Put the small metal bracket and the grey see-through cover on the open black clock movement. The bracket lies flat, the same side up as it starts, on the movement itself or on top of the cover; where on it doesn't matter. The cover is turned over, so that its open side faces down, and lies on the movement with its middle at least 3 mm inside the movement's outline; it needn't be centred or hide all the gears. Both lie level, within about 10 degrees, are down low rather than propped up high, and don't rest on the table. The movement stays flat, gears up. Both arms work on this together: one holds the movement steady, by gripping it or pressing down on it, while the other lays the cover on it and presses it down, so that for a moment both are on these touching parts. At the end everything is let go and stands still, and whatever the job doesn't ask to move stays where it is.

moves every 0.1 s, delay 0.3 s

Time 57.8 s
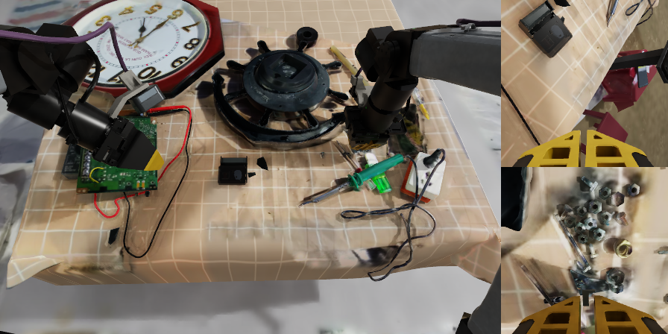C560 R556634338499600501600501503005 L462604311570570488553437443000

R499487503504500501500 L493499498
R498474506508500502500 L486497497
R486468502507498502500 L482496496
R474470496504497501500 L480495496
R470481491499496500500 L483495495
R462492485496496499500 L485495494501503500500
R460497482495497499500 L484495494501503500500
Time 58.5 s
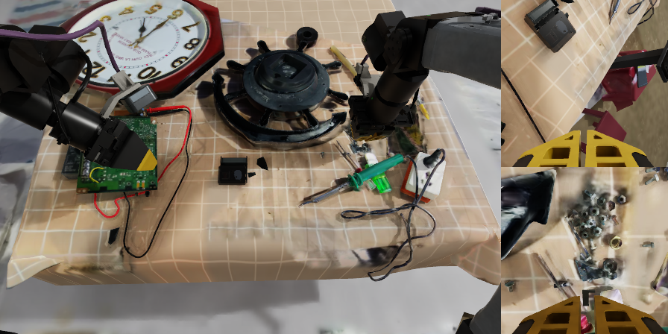C560 R555626340498600508600502503005 L459603311571570488554436445000

R462500483496498498500 L484495494
R461502484496498498500 L484496493
R461505485496499498500 L483496493
R463508486496499498500 L484496493
R463513485495499497500 L483496493
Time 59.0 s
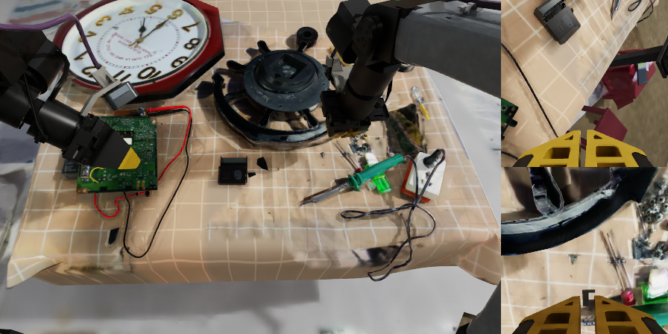C560 R539619336497600508599502512005 L453602310571569489553436444000

R462517484494499496500 L483497492
R463521485493499495500 L483498492
R462522485493499495500 L488500493
R463523484493499495500 L492501493499503501500
R465523485494499495500 L495502493499503501500
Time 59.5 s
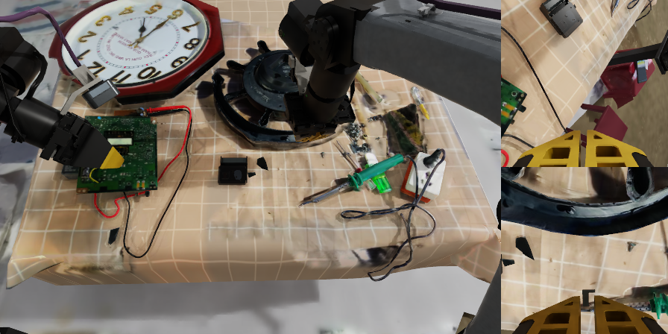C560 R522615331495600508598504518005 L448600309572569490553436444000

R464524483494499495500 L496502494499502502500
R464525484494499494500 L496502495
R467525485494499494500 L496502495
R478525488494500494500 L496502496
R484527488494500494500 L496502496
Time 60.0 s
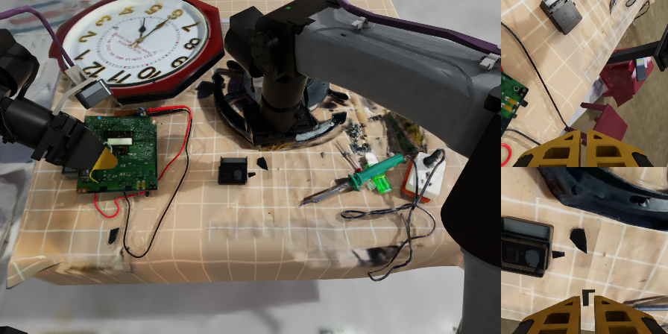C560 R506616326495600505597503524005 L446599309572568489552436443000

R487527490495500494500 L498502497
R486528491495500495500 L499501498
R486528490495500495500
R489528491495500495500
R490527492495500495500
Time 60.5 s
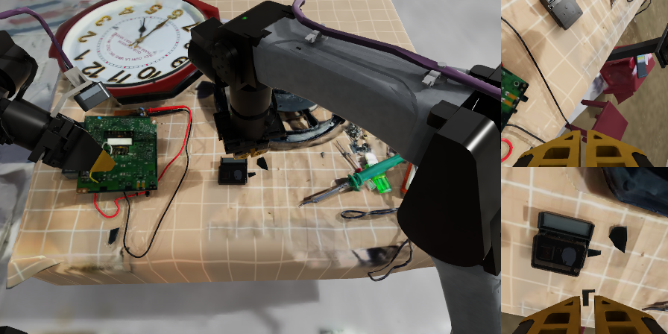C560 R496617323496600503596503527005 L445600308571569488552436443000

R491527492495500495500
R491527492495500495500
R491527491495500495500
R493526492495500495500
R496526493496501495500
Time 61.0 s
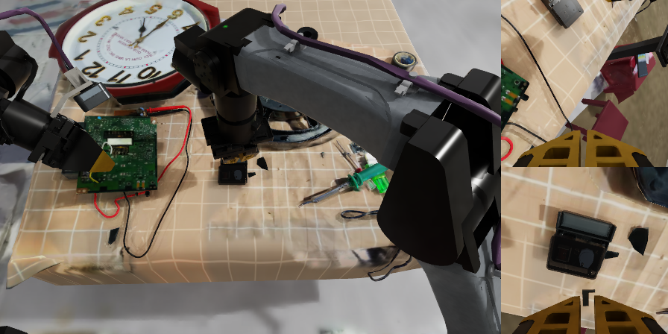C560 R492619322496600503596503528005 L445600308571570488552437443000

R498525494496501495500
R499525494496501495500
R499525494496501495500
R499525494496501495500
R500522495496501496500
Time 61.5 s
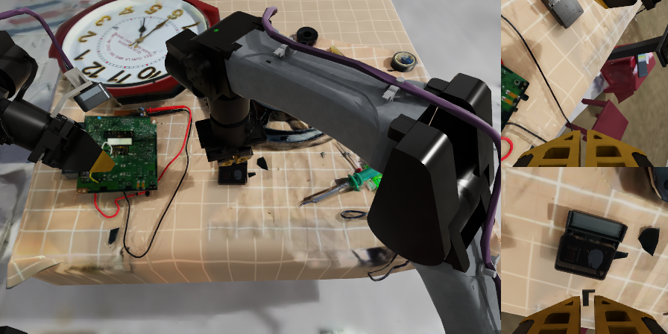C560 R490619321497600502596503529005 L445600308571570488552437443000

R501514497498500497500
R501505499
hold
hold
R500505503
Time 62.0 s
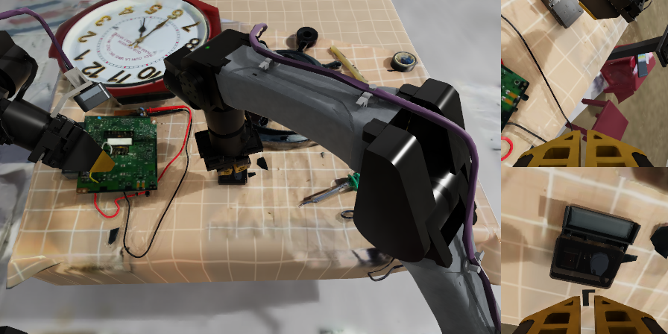C560 R489625320501600499596500528005 L445600308571570488552437443000

R499509506
R499513507
R499514507
R498511508
R498510509
R499512508
R500515507
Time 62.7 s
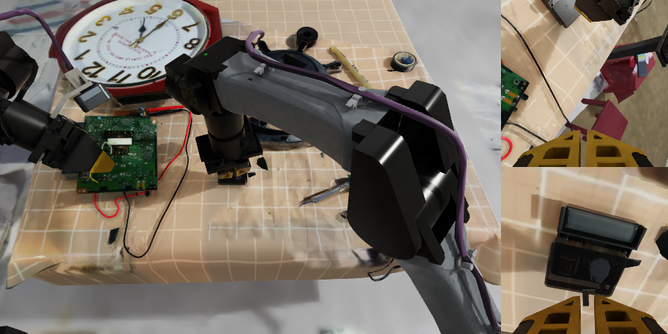C560 R489628320502600497596499528005 L445600308571570487552437443000

R502515506
R502512505
R502509505
R502507505
R502507505
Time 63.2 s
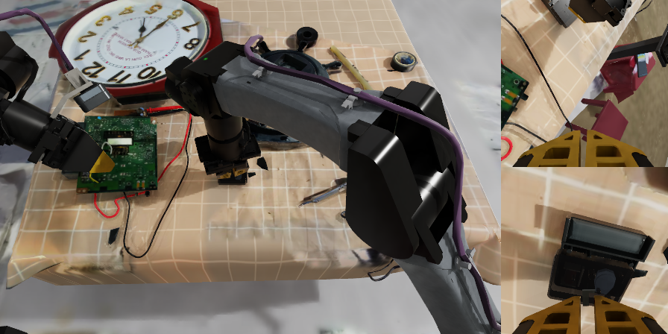C560 R489630321501600498596500528005 L445600308571570487552437443000

R502507505
R502506504
R502505503
R502502502
hold
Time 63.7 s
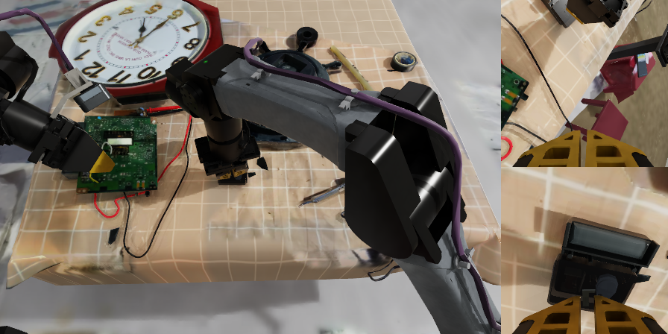C560 R488632321501600499596500528005 L445600308571570487552437443000

hold
hold
hold
hold
R501500500500501500514
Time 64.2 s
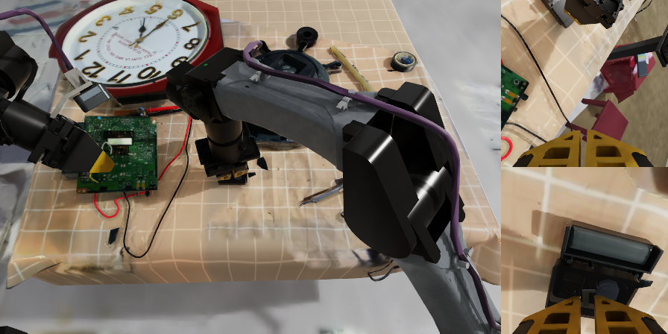C560 R488633321501600499596499529005 L445600308571570487552437443000

R501500500500501500511
R500500501500501500506
R500499501
hold
hold
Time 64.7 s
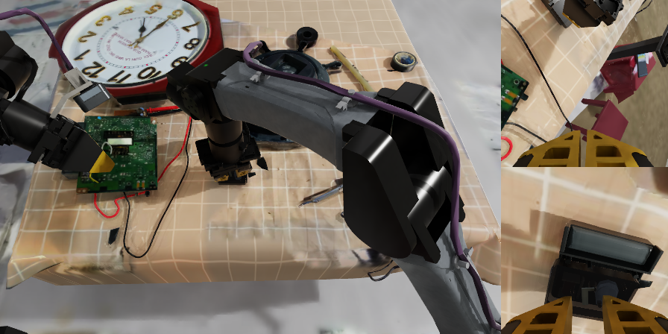C560 R489633321501600499596499529016 L445600308571570487552437443000

R498490501501500502500
R497481502503500504500
R496472503504500505500
R495463504506500507500
R506448500506500507500
R518433495506500507500
R530433490505500506500
R536443487503500504500
R536458485
R525473487
R521479487
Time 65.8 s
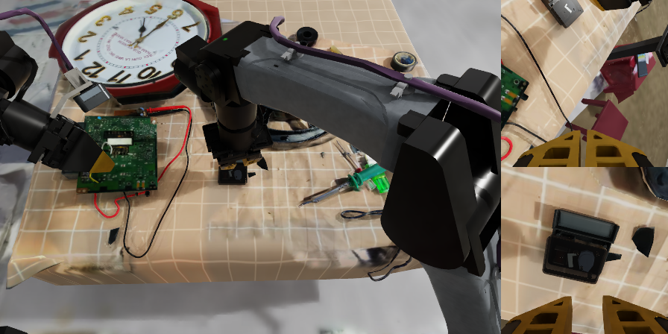C560 R492622321497600503596502528016 L445600308571570487552437443000

R519479487500497501500
R519477487501497502500
R516474491502498503500
R513475492502498503500
R511477492502498503500
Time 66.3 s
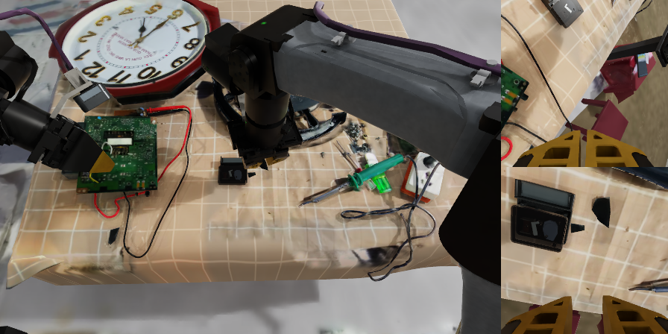C560 R504615318498600502596501527016 L445600308571570487552437443000

R511480491501498503500
R511480491501498503500
R510480492502498503500
R508480492502498503500
R505481492502498503500
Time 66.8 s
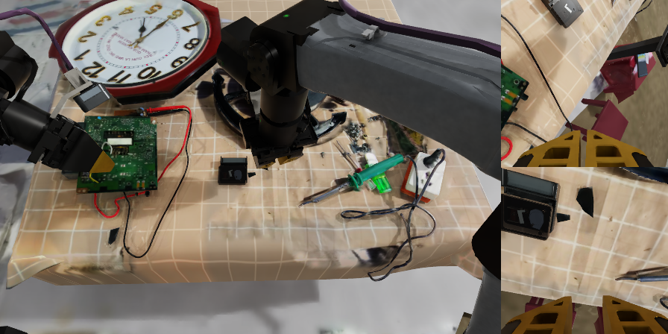C560 R508613317498600502596501527016 L445600308571570487552437443000

R503482494502498503500
R503483494502499503500
R503483494502499503500
R502483495502499503500
R502483495502499503500
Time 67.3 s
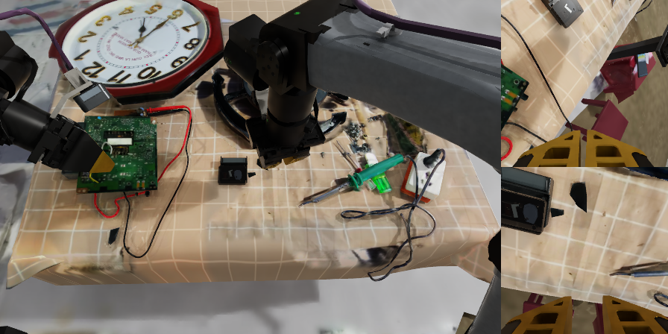C560 R510612316498600503596502528016 L445600308571570487552437443000

R501485496501499503500
R501491496
R501498496
R500501497
R499501498
